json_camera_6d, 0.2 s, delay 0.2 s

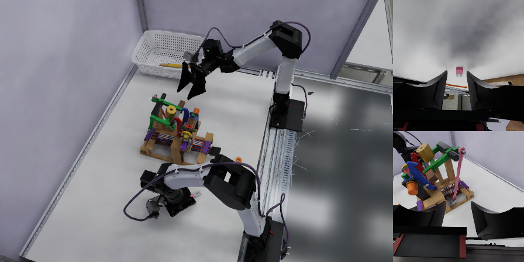R -49 -158 1196, -73 62 -27, -66 -54 53, 60. L -27 254 1111, 18 49 85, -50 -70 51, 46. Camera 1074, -1 -57 -82
{"right": {"position": [-0.049, -0.158, 1.196], "rotation": [-0.179, -0.567, -0.804, -0.656, -0.540, 0.527], "gripper": 0.060}, "left": {"position": [-0.027, 0.254, 1.111], "rotation": [-0.846, 0.519, -0.125, -0.503, -0.697, 0.511], "gripper": 0.046}}

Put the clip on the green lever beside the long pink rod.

{"right": {"position": [-0.049, -0.158, 1.196], "rotation": [-0.181, -0.567, -0.804, -0.654, -0.541, 0.528], "gripper": 0.059}, "left": {"position": [-0.032, 0.254, 1.116], "rotation": [-0.852, 0.506, -0.132, -0.498, -0.710, 0.498], "gripper": 0.046}}
